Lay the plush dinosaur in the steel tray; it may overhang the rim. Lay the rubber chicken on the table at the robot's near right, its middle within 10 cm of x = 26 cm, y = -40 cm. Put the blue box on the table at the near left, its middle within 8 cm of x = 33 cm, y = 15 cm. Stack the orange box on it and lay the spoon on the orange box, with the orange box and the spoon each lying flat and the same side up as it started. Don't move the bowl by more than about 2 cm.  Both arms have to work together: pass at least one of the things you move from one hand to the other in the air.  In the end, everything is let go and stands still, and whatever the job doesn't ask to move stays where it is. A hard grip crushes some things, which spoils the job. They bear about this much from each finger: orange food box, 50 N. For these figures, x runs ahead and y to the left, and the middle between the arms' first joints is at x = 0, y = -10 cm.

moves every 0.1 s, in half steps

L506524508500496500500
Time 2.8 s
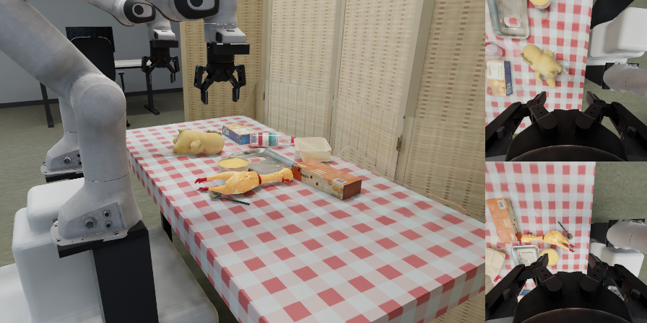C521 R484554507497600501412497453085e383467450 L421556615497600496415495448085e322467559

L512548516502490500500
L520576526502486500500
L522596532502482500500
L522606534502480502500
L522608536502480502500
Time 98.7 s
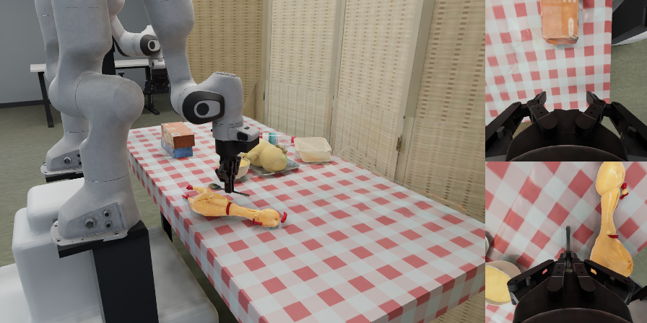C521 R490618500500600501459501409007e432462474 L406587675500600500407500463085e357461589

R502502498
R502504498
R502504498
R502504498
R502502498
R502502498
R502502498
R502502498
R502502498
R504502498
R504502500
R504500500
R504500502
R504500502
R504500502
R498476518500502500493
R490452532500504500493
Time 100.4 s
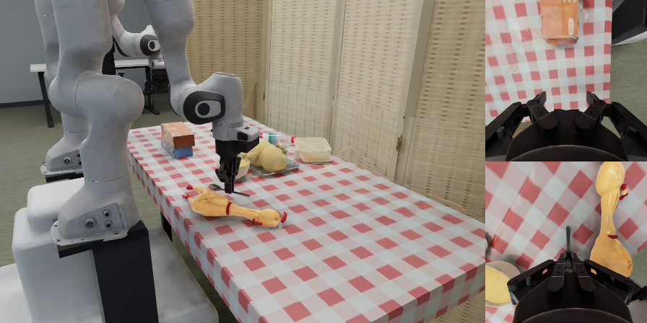C521 R489617500500600499459499409007e431462473 L406587675500600500407500463085e357461589

R476448556500510500493
R466448574504514500493
R458456584506516500493
R452464586504516502493
R450470586502516502493
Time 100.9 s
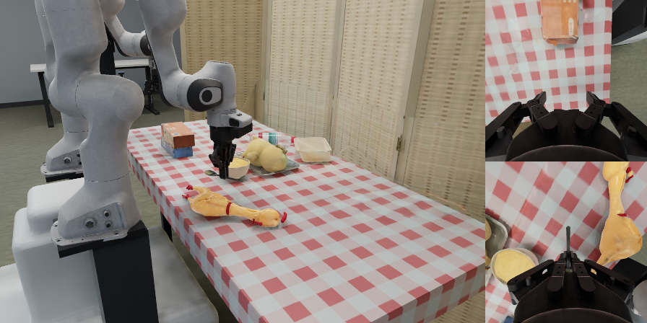C521 R484611513501600499452500412007e426461469 L406587675500600500407500463085e357461589

R450472588502516502493
R452472588502518502493
R452472588502518504493
R452472588502518504493
R452470588502518504493
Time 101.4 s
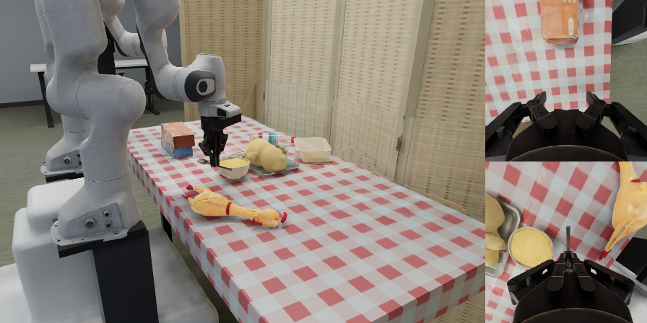C521 R477607530501600499444500417007e424460471 L406587675500600500407500463085e357461589

R452472588502518504493
R452472588500518504493
R454474588500518504493
R454476588500518504493
R456480588500518504493
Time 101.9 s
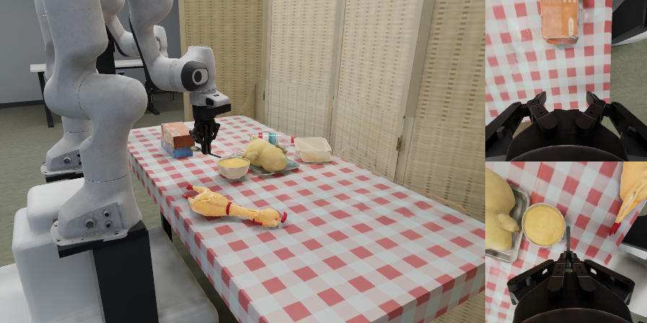C521 R468602546501600501437501423007e422460474 L406587675500600500407500463085e357461589

R456482586498518504493
R458484588498518504493
R458484588498520504493
R458484590498520504493
R456484590498518504493
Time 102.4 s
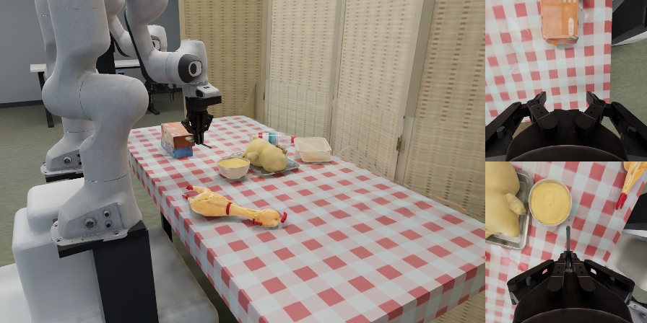C521 R461598562501600501429501429007e421461480 L406587675500600500407500463085e357461589

R456484590498518504493
R456484590498518504493
R458484590498518504493
R458484590498518504493
R458484590498518504493
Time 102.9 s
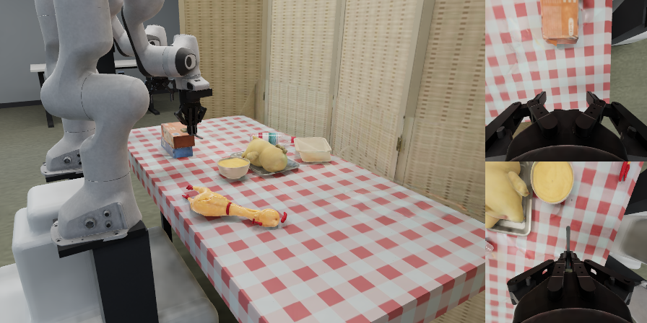C521 R453595578502600501423502436007e420463488 L406587675500600500407500463085e357461589

R458484592498518504493
R458484592498518504493
R456484592498520504493
R456484592498520504493
R456484592498518504493
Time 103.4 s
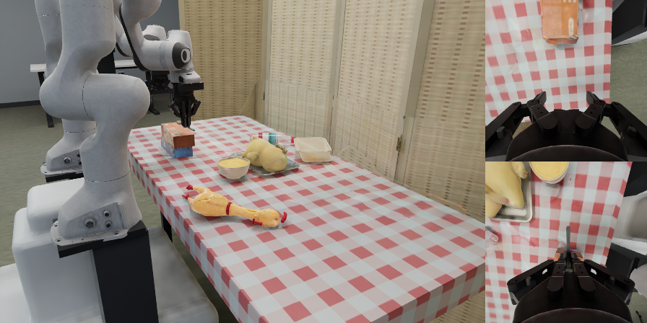C521 R446591593502600501417502445007e419465496 L406587675500600500407500463085e357461589

R458484594498518504493
R458484594498518504493
R458484596498518504493
R456484596498518504493
R458498594498518504493
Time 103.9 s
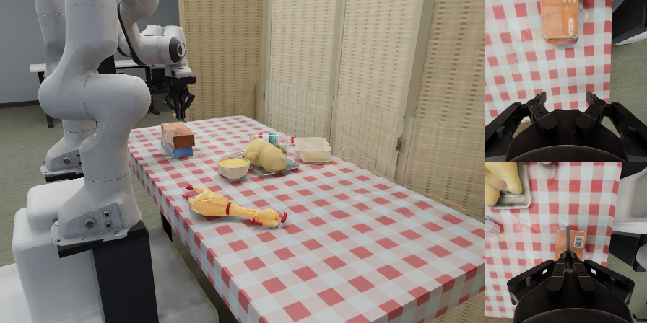C521 R438588609502600501412502453007e418470505 L406587675500600500407500463085e357461589

R458512592498518504493e504542570
R468544572498514504493e508546570
R478568554498510504493
R496568532498506504493
R504558524
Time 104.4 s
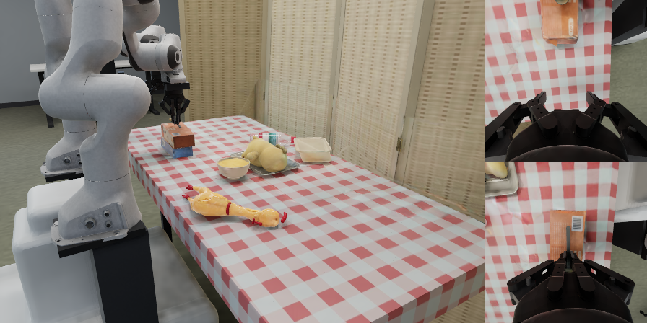C521 R432597618501600499409500458007e418476515 L406587675500600500407500463085e357461589

R508538520
R506522518
R502508516
R500500514
R498498514504502502525
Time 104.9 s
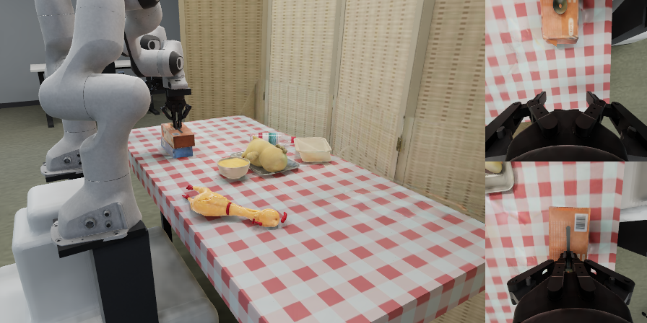C521 R433601619500600498409500459008e419478518 L406587675500600500407500463085e357461589

R498498516504502502525
R498498516504502502523
R500500512504502502514
R502468506502502502506
R504436500
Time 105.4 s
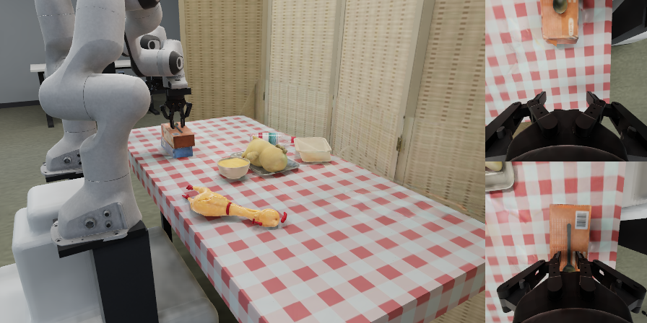C521 R433600621500600500409500459032e419478518 L406587675500600500407500463085e357461589

R510416482502502502540
R514404458500502502540
R516412436498502502540
R520426418498500502540
R520440406496498502533
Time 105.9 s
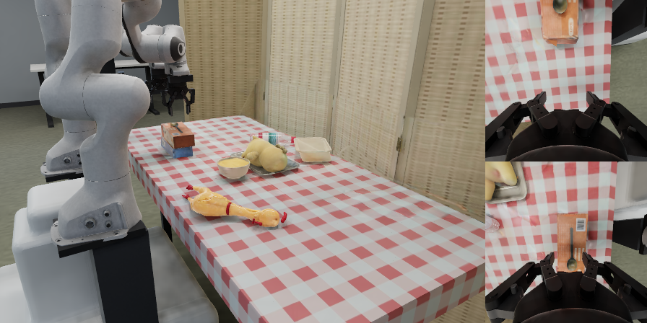C521 R436587618500600501408501461065e419473511 L406587675500600500407500463085e357461589

R520448402496496502524
R520452402496496502516
R522452406498494500507
R514462424498494500500
R506474442498494500500
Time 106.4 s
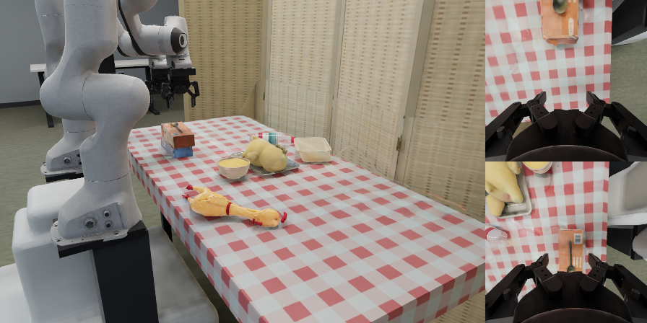C521 R440580607500600501407501463085e419467501 L406587675500600500407500463085e357461589

R500486456498494500500
R500492464498494500500
R500496470496494500500
R500494472498494500500
R502492476498494500500
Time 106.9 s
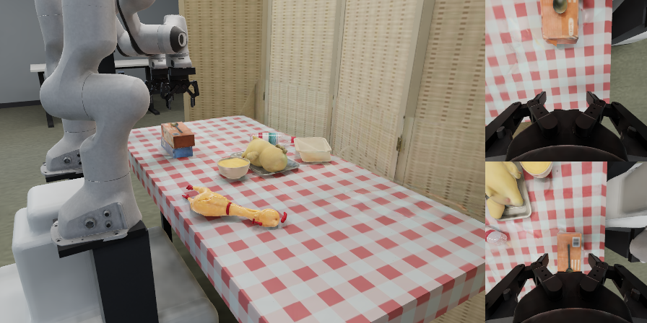C521 R440579604500600500408500461085e419466498 L406587675500600500407500463085e357461589

R502492482
R500494490
R498496496
hold
R498504504
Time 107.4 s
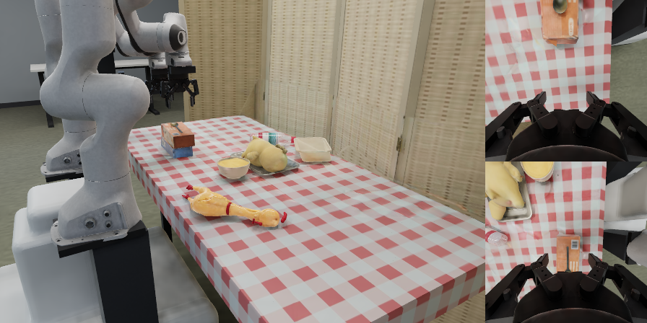C521 R440578602500600500408500460085e419465496 L406587675500600500407500463085e357461589

R500504504
R502504504
R502504504
R502504504
R502504504
R502504504
R500504504
R500502504
R500500504
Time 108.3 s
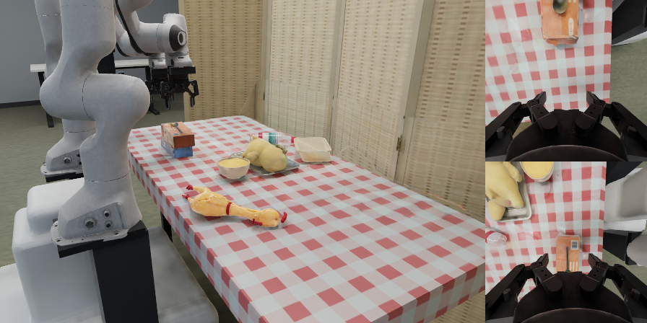C521 R440578602500600500408500460085e419465496 L406587675500600500407500463085e357461589

R500500506
R500498506
R500498506
R500498506
R500498506
R500500504
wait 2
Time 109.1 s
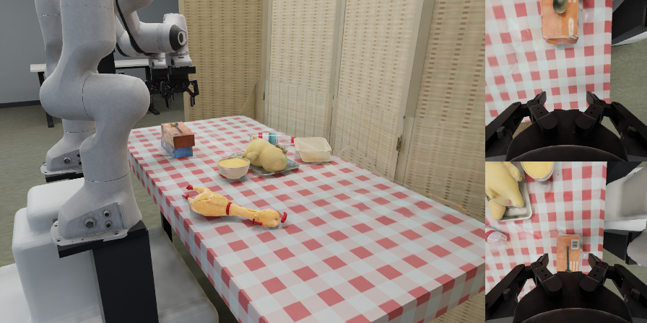C521 R440578602500600500409500460085e419465496 L406587675500600500407500463085e357461589

hold
hold
hold
hold
hold
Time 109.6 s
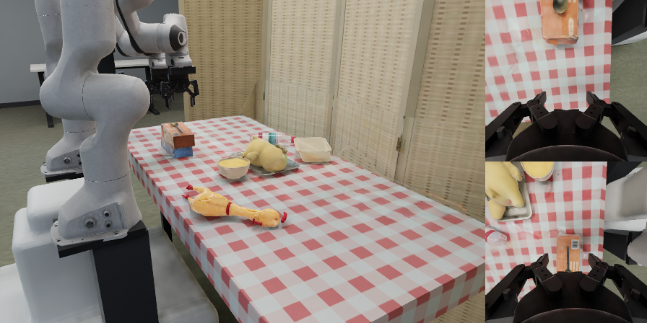C521 R440578603500600500409500460085e419465496 L406587675500600500407500463085e357461589

hold
hold
hold
hold
hold
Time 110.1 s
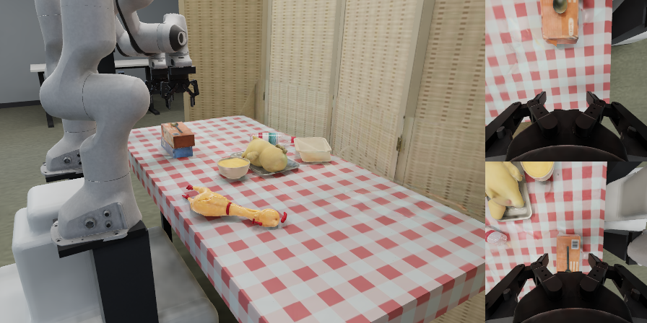C521 R440578603500600500409500460085e419465496 L406587675500600500407500463085e357461589

done
